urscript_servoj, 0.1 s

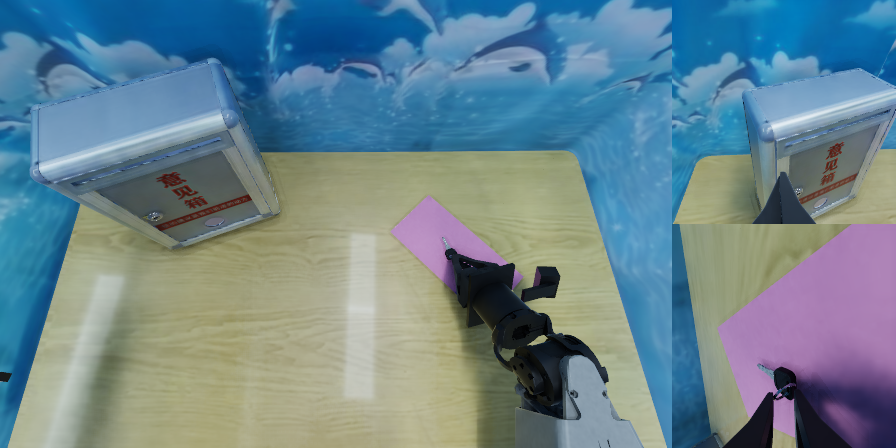R joints 13 -4 -1 100 -93 -14 -37, 534 -210 24, 74 17 -65, -63 -15 -76, 13. L joints -24 7 10 -133 10 32 7, 481 284 310, 98 -6 -21, -6 -100 1, 0. Camera 414 -7 548, 34 1 -94, 0 -100 -2
servoj([0.2247, -0.0618, -0.0180, 1.7403, -1.6196, -0.2475, -0.6456]) # right
rq_move(219) # right
servoj([-0.4123, 0.1292, 0.1754, -2.3192, 0.1729, 0.5632, 0.1144]) # left
rq_move(255) # left

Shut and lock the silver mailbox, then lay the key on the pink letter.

servoj([0.2621, -0.0650, -0.0285, 1.7806, -1.6244, -0.2507, -0.6445]) # right
rq_move(221) # right
